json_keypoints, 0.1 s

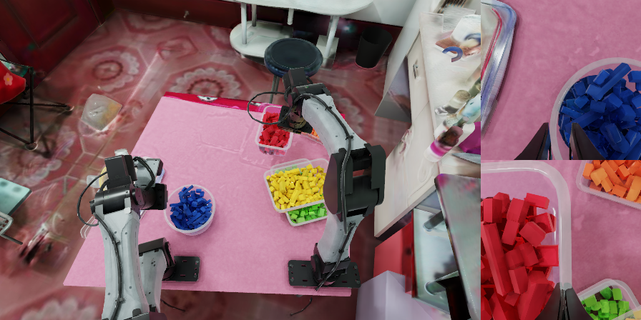R 414 -147 158, 37 -3 -93, -22 -97 -6, 2. L 174 243 146, 50 -10 -86, -2 -99 10, 16. Camera -153 -13 860, 53 4 -85, 4 -100 -2
{"right": {"points": [370.0, -143.8, 269.1, 416.7, -136.2, 158.3, 411.8, -157.7, 157.0]}, "left": {"points": [114.5, 254.4, 249.6, 173.6, 224.7, 147.8, 174.4, 260.4, 144.3]}}

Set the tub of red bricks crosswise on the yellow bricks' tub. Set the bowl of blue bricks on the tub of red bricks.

{"right": {"points": [335.1, -167.1, 299.6, 381.2, -151.8, 189.4, 379.8, -171.7, 187.9]}, "left": {"points": [103.0, 254.7, 245.6, 162.2, 204.6, 146.2, 164.9, 281.3, 139.1]}}
